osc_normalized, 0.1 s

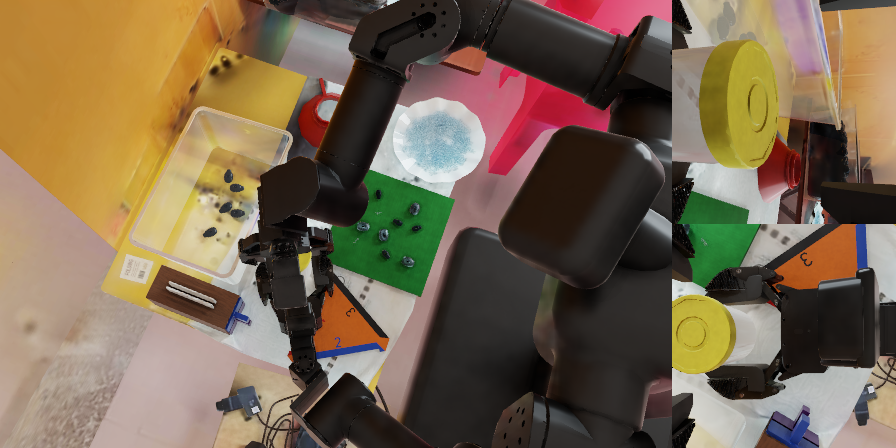R 432 28 142, 0 0 -100, 90 44 0, 82. L 448 -10 40, 45 -87 -21, -89 -46 0, 71. Camera 252 300 1317, 10 -29 -95, -95 -32 0

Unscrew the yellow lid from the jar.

[0.000, 0.000, 0.000, 0.000, 0.000, 0.000, -1.00, -0.006, 0.011, 0.000, 0.000, 0.000, 0.000, 0.29]
